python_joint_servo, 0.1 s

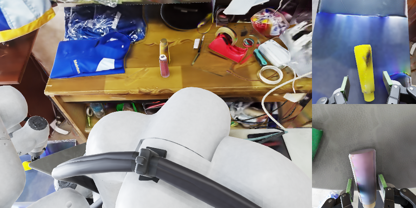R joints 67 46 1 -115 -39 160 109, 214 264 -90, 20 -1 -98, -4 -100 1, 54. L joints 36 75 10 -94 86 164 -150, 368 687 -268, -13 45 -89, 96 27 0, 70. Camera -5 -9 845, 53 9 -84, 5 -100 -8
right.servo_j([1.170, 0.795, 0.024, -2.008, -0.687, 2.801, 1.897])
right.gripper.move(0.054)
left.servo_j([0.635, 1.302, 0.173, -1.634, 1.497, 2.859, -2.621])
left.gripper.move(0.070)

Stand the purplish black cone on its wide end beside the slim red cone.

right.servo_j([1.169, 0.793, 0.025, -2.009, -0.687, 2.800, 1.896])
right.gripper.move(0.013)
left.servo_j([0.646, 1.398, 0.171, -1.535, 1.490, 2.865, -2.626])
